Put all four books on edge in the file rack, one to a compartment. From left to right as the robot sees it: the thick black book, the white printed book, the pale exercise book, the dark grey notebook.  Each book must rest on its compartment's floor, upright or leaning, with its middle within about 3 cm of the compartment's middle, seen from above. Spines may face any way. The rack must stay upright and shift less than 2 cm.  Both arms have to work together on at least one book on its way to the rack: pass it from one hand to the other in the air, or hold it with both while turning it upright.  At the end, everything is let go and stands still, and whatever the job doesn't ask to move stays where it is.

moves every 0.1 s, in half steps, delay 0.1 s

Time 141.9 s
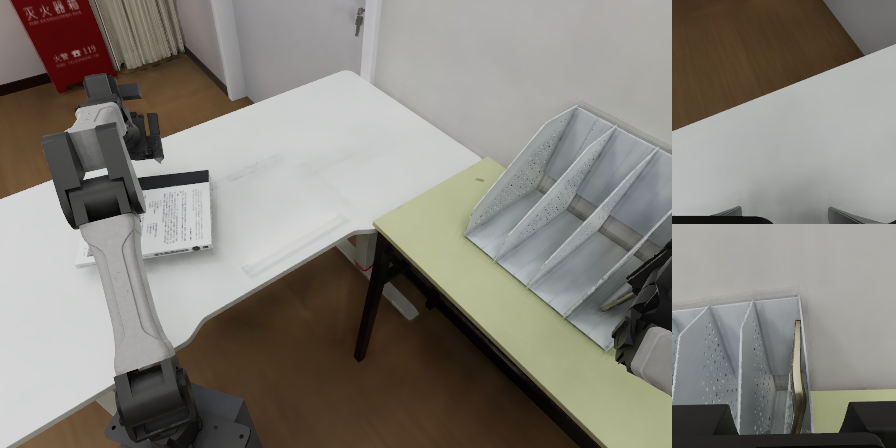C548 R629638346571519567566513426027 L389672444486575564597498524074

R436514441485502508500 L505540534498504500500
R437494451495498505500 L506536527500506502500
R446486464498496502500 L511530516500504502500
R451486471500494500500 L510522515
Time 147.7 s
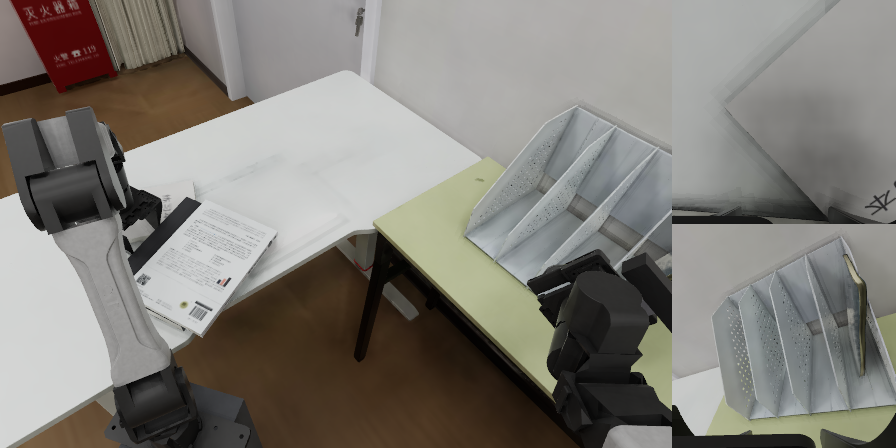C548 R586634337554526580565548441059 L402682391485599507539499592074

R434534507510500535500 L572522468496488486500
R433536509507500533500 L574522472496492486500
R433530511509500533500 L575522478496496488500
R431522513514500534500 L580522481496500488500
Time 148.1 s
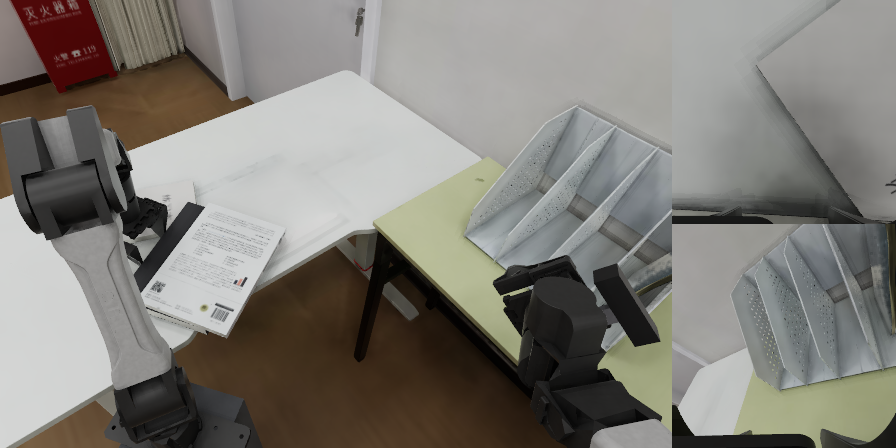C548 R572638339543529585559562449059 L407682385485599505529500596074

R432516515516500534500 L583524485496502488500
R430514517518500534500 L581522489498504486500
R430510517518498534500 L580520491498506486500
R428506518518498536500 L578520492500508486500
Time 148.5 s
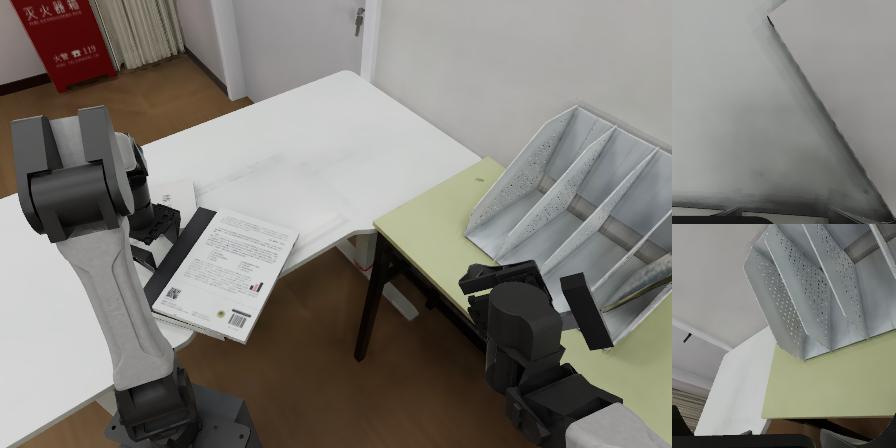C548 R556641342532530590551575457059 L416682381484599502526502596074

R432502517520498535500 L576518494500508488500
R428502516520498537500 L570514497502510488500
R428504516521498539500 L559502505504510487500
R432502515518498538500 L552502506506510489500
